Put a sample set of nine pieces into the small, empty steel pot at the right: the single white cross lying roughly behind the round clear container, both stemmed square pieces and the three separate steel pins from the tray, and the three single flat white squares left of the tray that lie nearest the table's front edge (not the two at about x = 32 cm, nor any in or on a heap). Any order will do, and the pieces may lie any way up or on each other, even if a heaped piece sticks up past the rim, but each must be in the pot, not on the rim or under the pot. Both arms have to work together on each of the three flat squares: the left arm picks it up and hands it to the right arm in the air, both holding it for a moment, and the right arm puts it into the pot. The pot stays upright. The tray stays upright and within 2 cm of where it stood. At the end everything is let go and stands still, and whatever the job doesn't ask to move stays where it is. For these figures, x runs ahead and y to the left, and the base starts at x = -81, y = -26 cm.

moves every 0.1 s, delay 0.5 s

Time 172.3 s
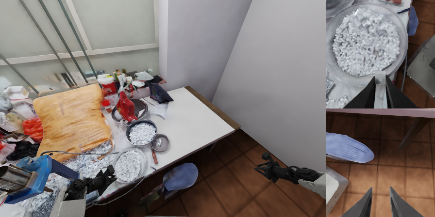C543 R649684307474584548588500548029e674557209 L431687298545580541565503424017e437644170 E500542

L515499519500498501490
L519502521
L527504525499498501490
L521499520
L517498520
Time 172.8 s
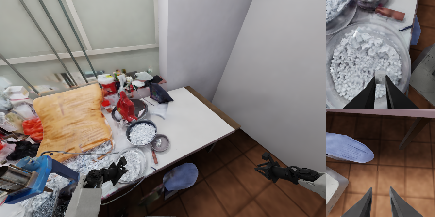C543 R649684307474584548588500548029e674557209 L442686309543579543565505424017e440648178 E500542

L519501522500498502490
L525503526500498502490
L521498520
L518499520500498500490
L519502522499498502490
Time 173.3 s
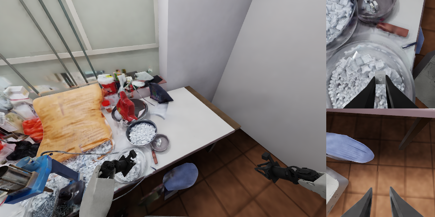C543 R649684307474584548588500548029e674557209 L451687318541580544567506426017e444651187 E500542

L526504526499498502490
L522498520
L519498520
L520501522500498501490
L524504526500498502490e525502525
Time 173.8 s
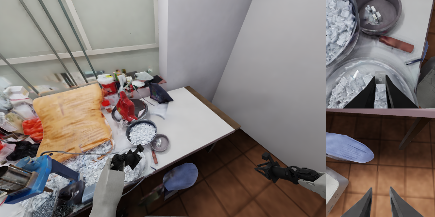C543 R649684307474584548588500548029e674557209 L461689328536582544569508428017e449653195 E500542

L522498520e524501519
L523497520500499499490
L524501522499498501490
L526504526
L522498520
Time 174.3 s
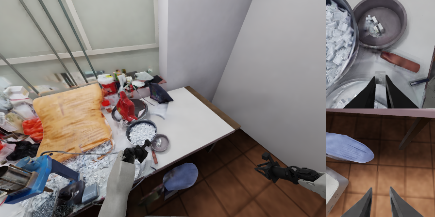C543 R649684307474584548588500548029e674557209 L472690338534583545570510429017e455655205 E500542

L521497520501499500490
L522501522
L526504525499498502490
L523499519
L521497518
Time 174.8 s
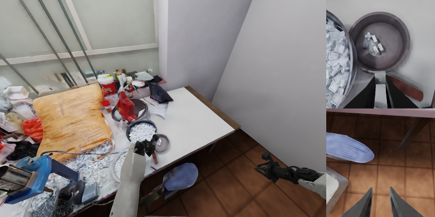C543 R649684307474584548588500548029e674557209 L484689349534582545570510429017e464655215 E500542

L516500517
L514505515499498501490
L513503513
L515500511
L511500507
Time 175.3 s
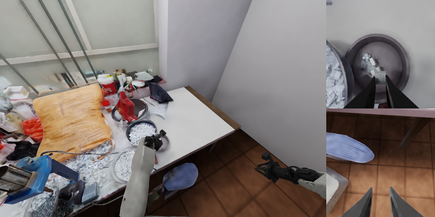C543 R649684307474584548588500548029e674557209 L495689358532582547571512431017e471654224 E500542

L506503504
L503506503
L504508502
L504507502e497499503
L505505503e496499503
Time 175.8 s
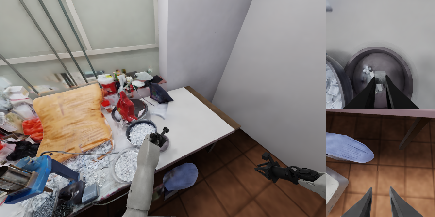C543 R649684307474584548588500548029e674557209 L499691364530583547572512432017e475652229 E500542

L504505503500500501490
L499504502
L499502500
hold
hold
